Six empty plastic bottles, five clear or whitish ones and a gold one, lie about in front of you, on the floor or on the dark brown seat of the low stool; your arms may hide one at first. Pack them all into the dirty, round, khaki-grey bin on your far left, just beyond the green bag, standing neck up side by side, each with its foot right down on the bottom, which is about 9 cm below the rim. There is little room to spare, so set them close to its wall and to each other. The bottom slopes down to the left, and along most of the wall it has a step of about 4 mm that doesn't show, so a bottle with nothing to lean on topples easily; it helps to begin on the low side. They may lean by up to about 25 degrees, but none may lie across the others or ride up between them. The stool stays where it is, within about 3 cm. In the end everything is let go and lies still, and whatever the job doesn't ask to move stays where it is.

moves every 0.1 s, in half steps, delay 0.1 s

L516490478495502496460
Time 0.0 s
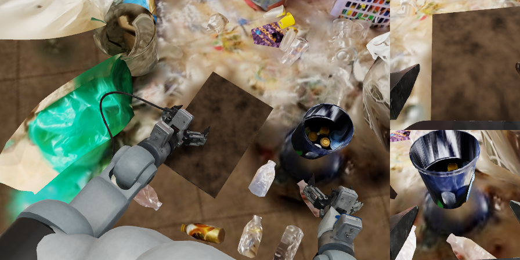C573 R594744290527559576595498468101e554686145 L502746337549561562578502437102e410688218

L534478457490504490460
L548482441481504485462
L549494438475504486481e488498511
L536498453479502491492e476496524
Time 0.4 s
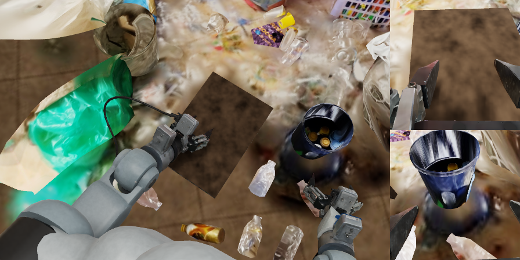C573 R594744290527559576595498468101e554686145 L510744326555564553576486437057e411688217

L534502457479504495500
L544504447473504492500
L537500460480502492500e496506522
L537504458479502495500e448494582
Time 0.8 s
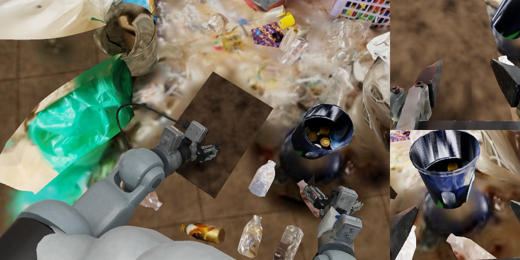C573 R594744290527559576595498468101e554686145 L517745317559569541575473439055e408688222

L538512448473506501500
L537508455480508501500
L538510457481506503500
L539518445475506504500e490500596
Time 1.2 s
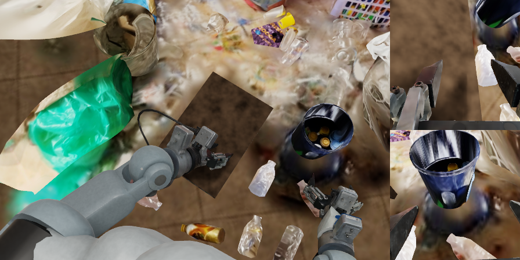C573 R594744290527559576595498468101e554686145 L523747307560575527573462443055e402688238

L535514454480506504500e498500585
L533518455480506509500
L540522447476508510500
L539518454481508510500e530510573
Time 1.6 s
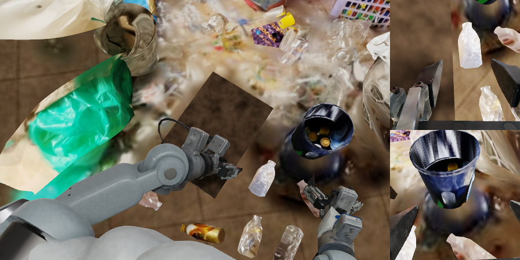C573 R594744290527559576595498468101e554686145 L531751296557582511573456448055e404689253

L536524456484508513500
L535528450482508517500
L537524451482506514500e551514557
L535528459483506516500e560514554
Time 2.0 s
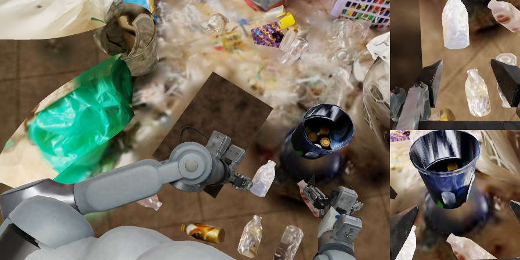C573 R594744290527559576595498468101e554686145 L537756287548587497575457450055e414693263

L534536453482508521500
L529528462486506516500
L528530463483504520500e569508545
L525542457480502526500e583502558
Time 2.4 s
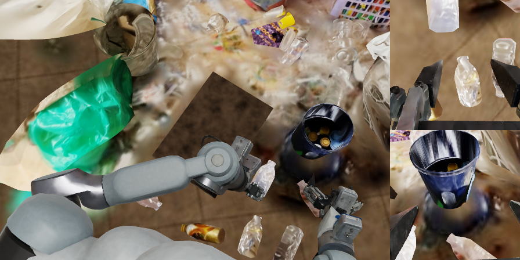C573 R594744290527559576595498468101e554686145 L542762277536592483579461453055e427696270

L523528479489504517500
L514532479489500517500
L510540476486496521500e558494537
L517534473487496518500e556488545
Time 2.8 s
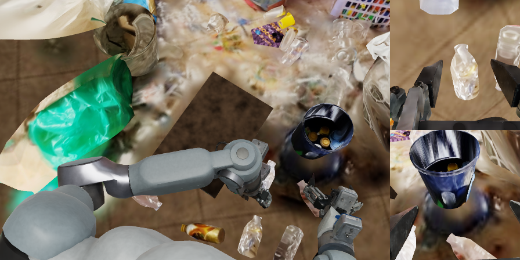C573 R594744290527559576595498468101e554686145 L547768270523593473584467458055e438696277

L505534493494496514500
L503530494494496510500
L500528491493496508500e516488530
L500522496496496505500e511480542
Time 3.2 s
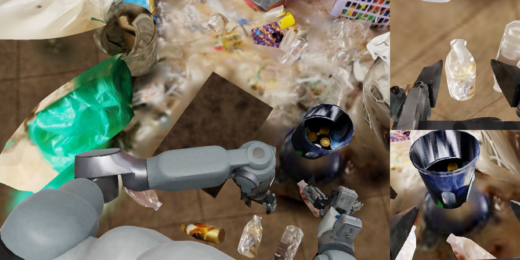C573 R594744290527559576595498468101e554686145 L548774268517593468588471462055e445695282

L499520503500498504500
L497518499498498505500
L502516495496496505500e513484529
L503514496e512478539
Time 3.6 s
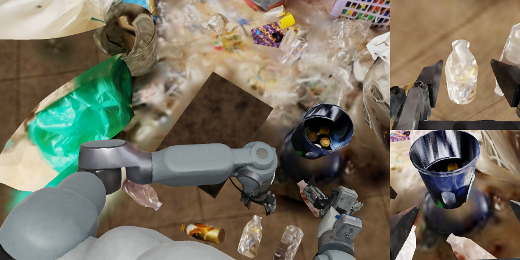C573 R594744290527559576595498468101e554686145 L549777267516593466590472466055e447693287

L496516505500500504500
L496510500
hold
Le502494508
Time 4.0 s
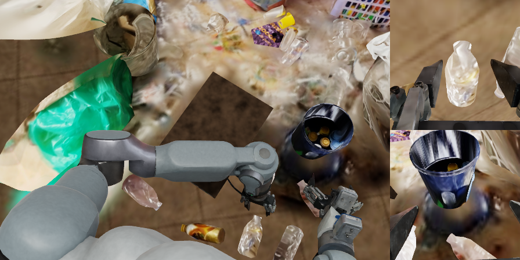C573 R594744290527559576595498468101e554686145 L548779268514593466590474466055e449691291

Le502494508
hold
hold
hold
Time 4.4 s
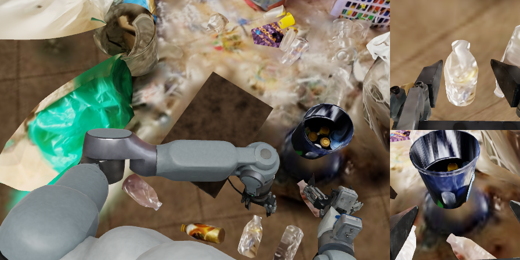C573 R594744290527559576595498468101e554686145 L549779267514593466590474466055e450690291

L502518495
L502536487
L501544481
L501540481e514496506
L501530488e512492514
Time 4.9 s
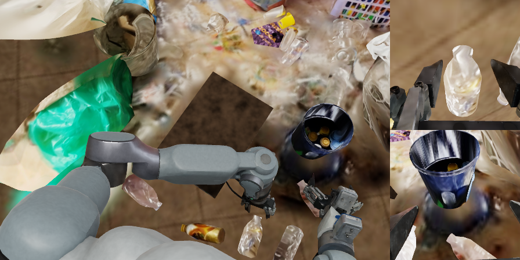C573 R594744290527559576595498468101e554686145 L549786265514593466590474466055e451691290

L501524497501500502491
L503518496500498500491
L503516494500500500493
L501514493e508492511
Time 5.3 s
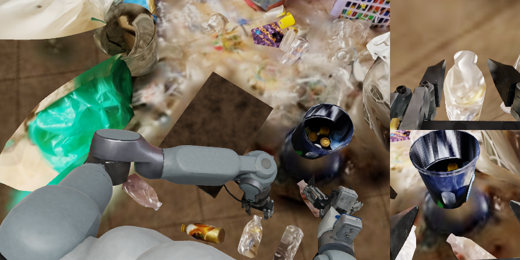C573 R594744290527559576595498468101e554686145 L549790265514593467591474467047e453690291

L502512492e510490515
L502514499
L503514496
L502510495
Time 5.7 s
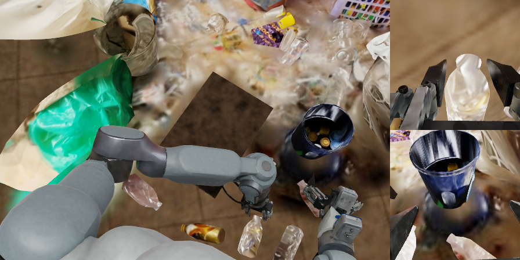C573 R594744290527559576595498468101e554686145 L550793264514593467591474466046e454689292

L502504495500500500460
L500500496500500500460e503494510
L502500495500500500466e503494510
L502498499500502500477
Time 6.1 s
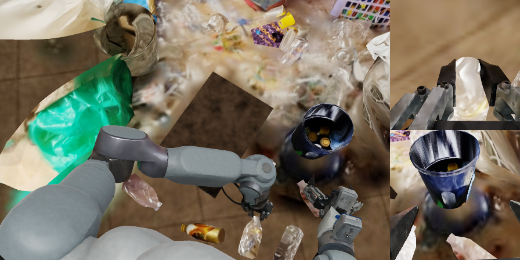C573 R594744290527559576595498468101e554686145 L550794263514593467591474466025e455689293

L501498502500500500477
L501498502500500500477
hold
hold
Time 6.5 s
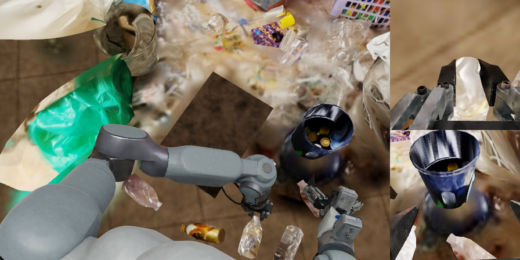C573 R594744290527559576595498468101e554686145 L550794263514593467591474466024e455689293

hold
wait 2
L492472511504504495490
L484444525510508493490
L472422546514506488490
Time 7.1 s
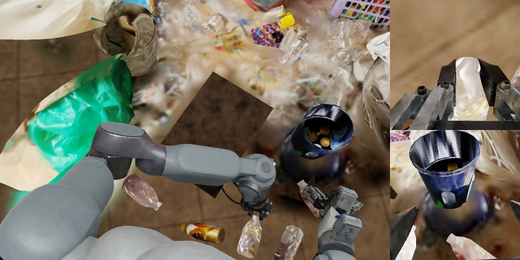C573 R594744290527559576595498468101e554686145 L547789266515594469589474463024e450687296

L471410556515504485490
L465406566516492487490
L469402566516484487490
L466404563513478486490
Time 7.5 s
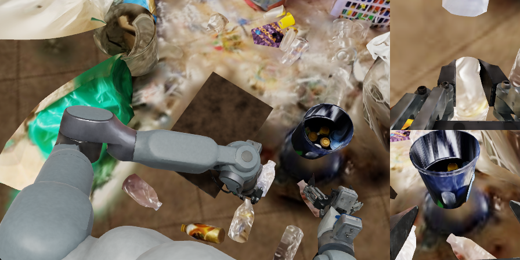C573 R594744290527559576595498468101e554686145 L540774277522595479589472463024e436681301

L464406564513474486490
L460410566511472487490e411470491
L460412566511472487490e415470484
L459414572512468489490
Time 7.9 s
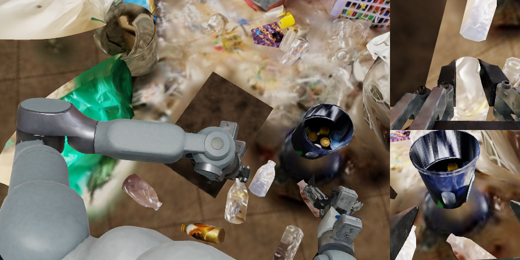C573 R594744290527559576595498468101e554686145 L531755293533594495592466480024e416672302

L456416571514466488490
L454418572513466486490
L453422573513468486490
L453424577516466487490
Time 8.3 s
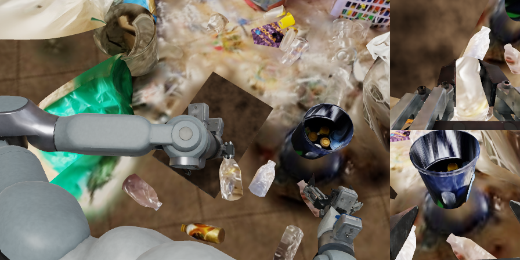C573 R594744290527559576595498468101e554686145 L521739309540591513592460499024e401663299

L450426576516466487490
L448432577517468489490
L446434581519466490490e452460473
L454446567516472492490e463472477
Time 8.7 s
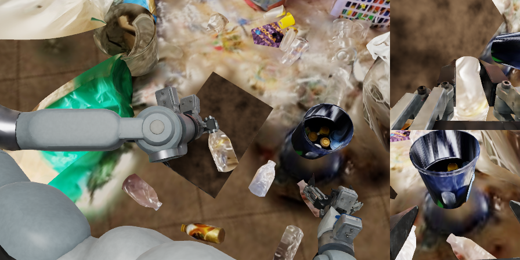C573 R594744290527559576595498468101e554686145 L510725326541585534586452516024e390653296

L461458555513478495490
L463462554513478495490
L478476535510486497490
L476478535510488497490
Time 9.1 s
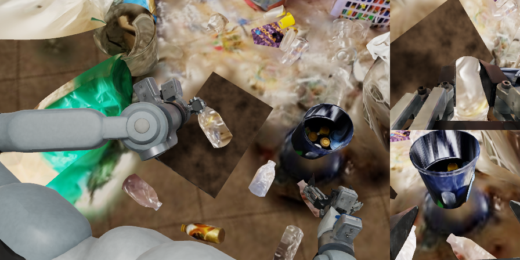C573 R594744290527559576595498468101e554686145 L504718336538580547582448524024e385648293

L466474547512482498490
L458466558515478499490
L475478534511488499490
L473482535511488499490
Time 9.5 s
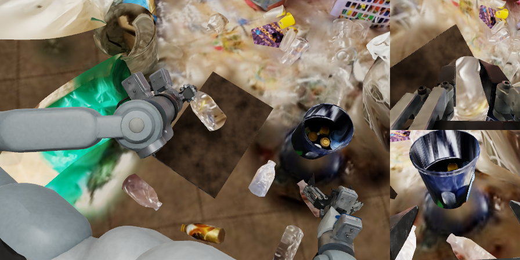C573 R594744290527559576595498468101e554686145 L497713344533575557578444528024e383645292

L464478547513482500490e493506488
L457472559516478501490e497514486
L472486537509486500490
L471488536508488502490
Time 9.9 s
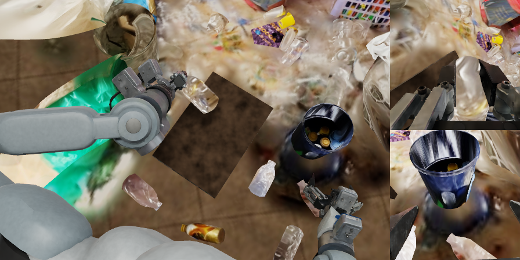C573 R594744290527559576595498468101e554686145 L491709353525570567575442532024e382646291

L461484550512482505490
L453480561516478505490e509530491
L474488536511488503490e505534484
L470496534507486505490
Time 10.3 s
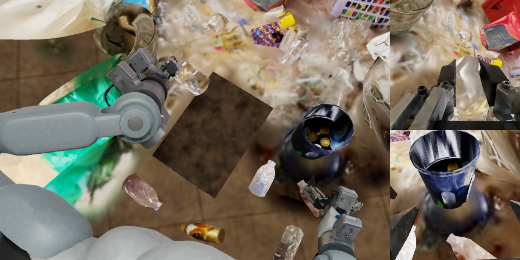C573 R594744290527559576595498468101e554686145 L483706362515564575573441535024e383649290

L459490551511482508490
L453488561514480509490
L471496536508488507490e513540486
L471500536506488508490e519552481
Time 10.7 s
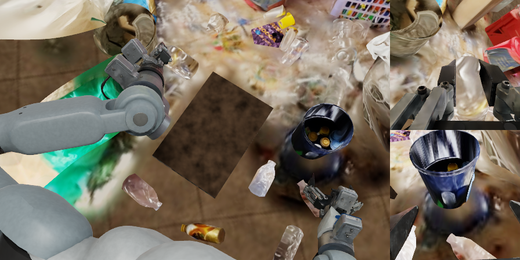C573 R594744290527559576595498468101e554686145 L476703371504558581573443538024e386654290

L457500548508482511490
L448496559510478515490
L451500558508480516490
L450504556508482519490e539554493
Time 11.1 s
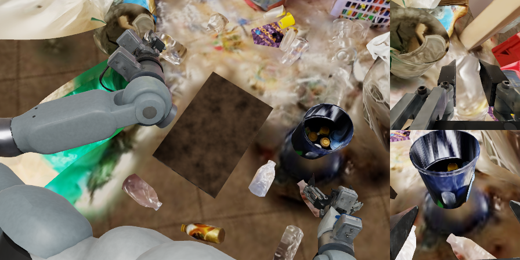C573 R594744290527559576595498468101e554686145 L467703381488553584572447544024e391663289

L453506552508482519490e541558487
L449516550503480519490
L446514556501480524490
L456510549502484521490e541534505
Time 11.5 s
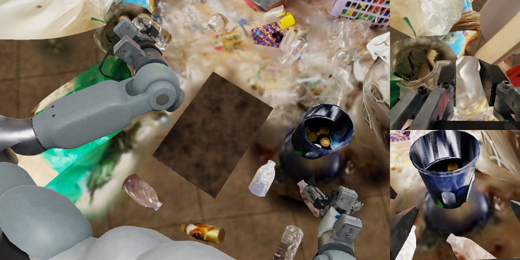C573 R594744290527559576595498468101e554686145 L458704392470546583574456551024e399671290

L456516546501486522490e546538501
L448524548498484526490
L455518540498486522490
L460520539495488521490e541526505
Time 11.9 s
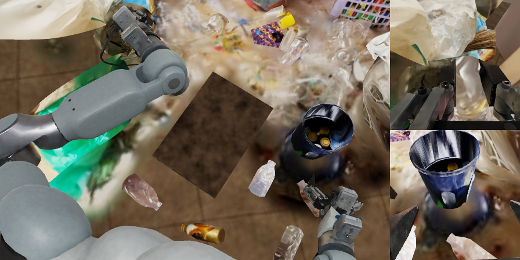C573 R594744290527559576595498468101e554686145 L450707400455540580575468558024e407676292

L462524539493490524490e547530500
L458528536493488522490
L472516524498492513490
L481514519496496509490
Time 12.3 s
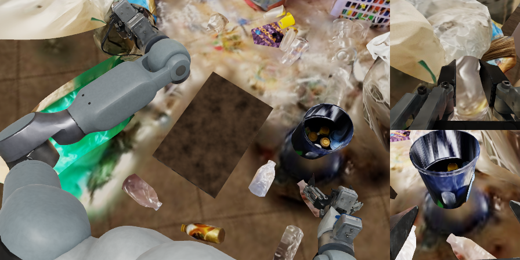C573 R594744290527559576595498468101e554686145 L443710407445536575575481564024e415680292

L485518515494498510490e527524488
L483518516494498510490e531530481
L484524508495498507490
L482514509497498506490
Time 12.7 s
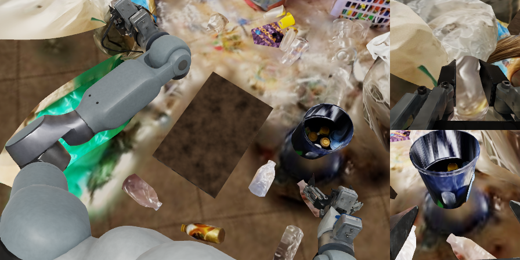C573 R594744290527559576595498468101e554686145 L441713410442535574575488565024e419683292

L487512509497498506490
L491510509498498505490e527520488
L493512508497498506490e531526481
L490518503495498503490
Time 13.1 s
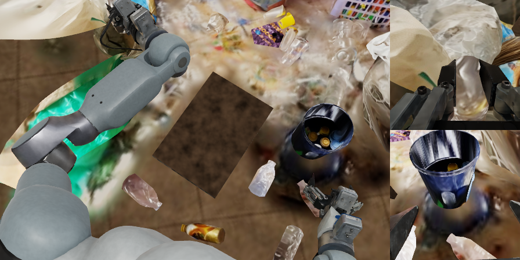C573 R594744290527559576595498468101e554686145 L439715412440533573575493565024e422684291

L488508504
L494502501
L496500500
L496500500
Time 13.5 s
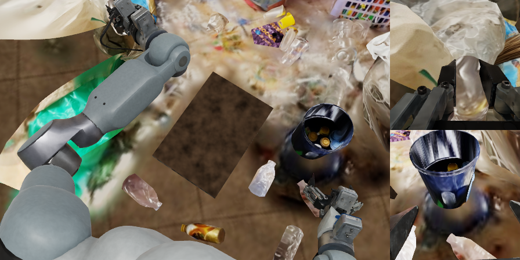C573 R594744290527559576595498468101e554686145 L438716412440534572575494566024e423686290

L496500500
L496500500
L496500500
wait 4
L500528500
L502556499
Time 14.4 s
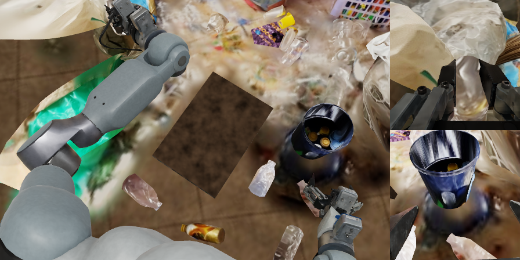C573 R594744290527559576595498468101e554686145 L438717412440533573575493566024e425687289

L503578496500498500490e538528478
L504584495e545530474
L499562494
L491556496
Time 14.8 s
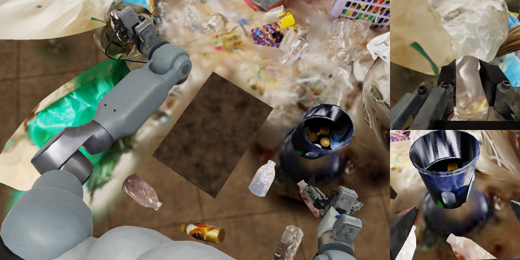C573 R594744290527559576595498468101e554686145 L438731412439533572575493566024e430690287

L491562500
L494552497
L483538498e515512485
L477532503e510510485
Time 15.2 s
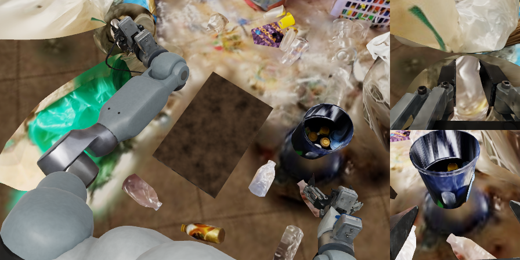C573 R594744290527559576595498468101e554686145 L436739413440533573575493566024e432691286

L476532497
L474520498
L476512501
L473510501
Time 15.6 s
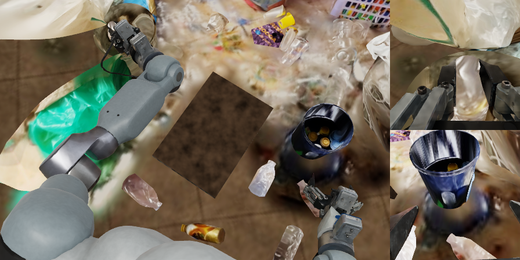C573 R594744290527559576595498468101e554686145 L431744413440533572575493566024e432692284

L478508501
L483506502
L482506500
L487504500
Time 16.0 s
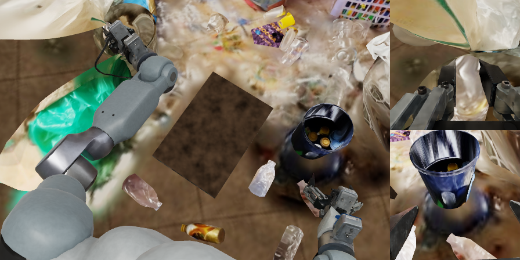C573 R594744290527559576595498468101e554686145 L428745413439533572575493566024e431692284

L487506500
L488506502
L487508500
L493504499500500500518
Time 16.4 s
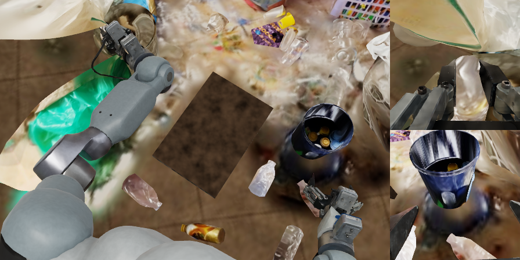C573 R594744290527559576595498468101e554686145 L426746413439533572575493566024e430692284

L497502499500500500518
L497500499500500500516
L500500500499500498505
hold
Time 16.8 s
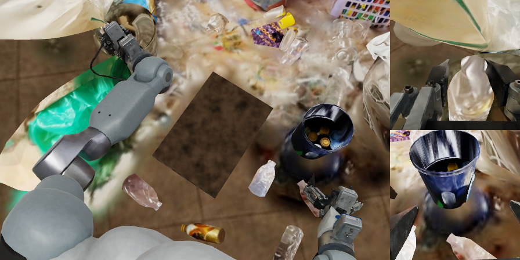C573 R594744290527559576595498468101e554686145 L425747413439534572575493566041e429692283

hold
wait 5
L515478481
L532456463
L549446447510506490500
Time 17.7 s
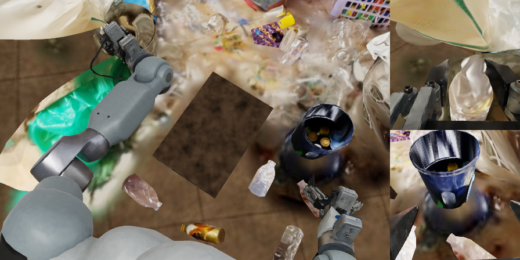C573 R594744290527559576595498468101e554686145 L427743409439534571574494567041e426692280

L552446441518512479500
L546466433514522492514
L543476436513530507514e443502419
L531494456506522508510e470504443
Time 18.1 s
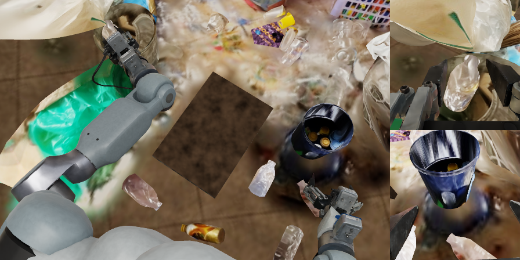C573 R594744290527559576595498468101e554686145 L437734398452528583583484554052e417693269

L524502456504520512500
L529492457508526519500
L534506441504530525500
L539508441504532525500
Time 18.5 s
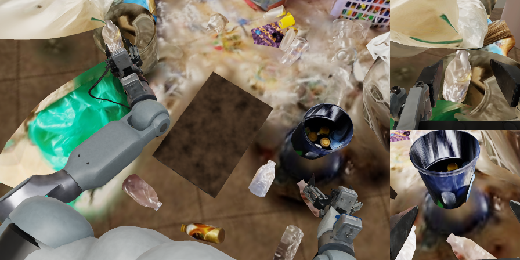C573 R594744290527559576595498468101e554686145 L442733389463519591592493539054e408691260

L536506445503532523500
L533510442501530524500
L533510442501530527500
L533512442500530525500
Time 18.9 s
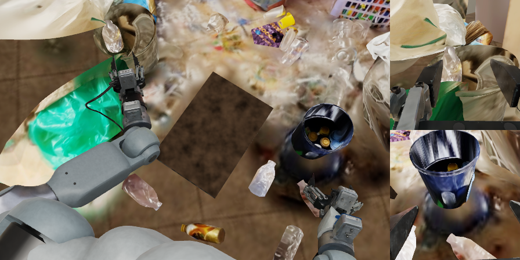C573 R594744290527559576595498468101e554686145 L448734379481512597598509518054e398685255

L531512443498530526500
L531512443498530526500
L531514443498530526500e461464487
L529516444498530526500e462464488
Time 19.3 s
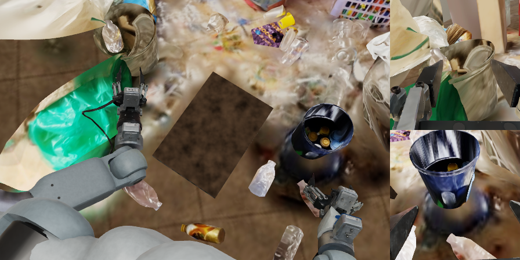C573 R594744290527559576595498468101e554686145 L454735368500510599596528497054e389677254

L525516444495530525500
L525514444493530526500
L527514445495530525500
L527516445495530525500
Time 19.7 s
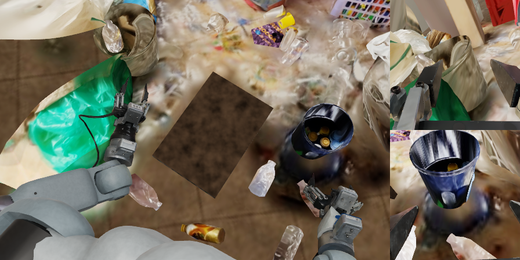C573 R594744290527559576595498468101e554686145 L459737358519514597586544477054e382669255

L523518445493530526500
L523516445492530527500
L522516443492530527500
L522514443493528524500
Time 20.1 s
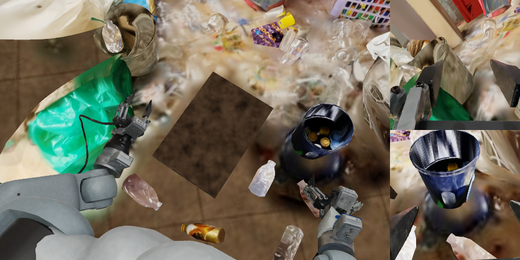C573 R594744290527559576595498468101e554686145 L464740348535524591569558458054e376659259

L522516443491528525500
L522516443491528525500
L520514444491528525500
L519518442489528526500
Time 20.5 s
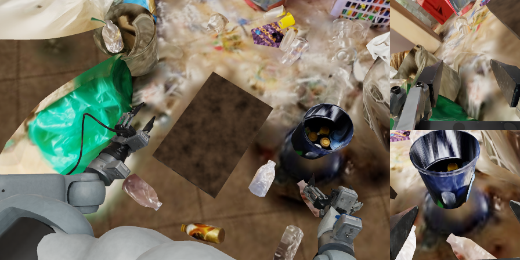C573 R594744290527559576595498468101e554686145 L467744337546537581548567442054e372649265

L519518442490528528500
L519516442490526528500e493462522
L518518441489526526500
L517516443489526526500
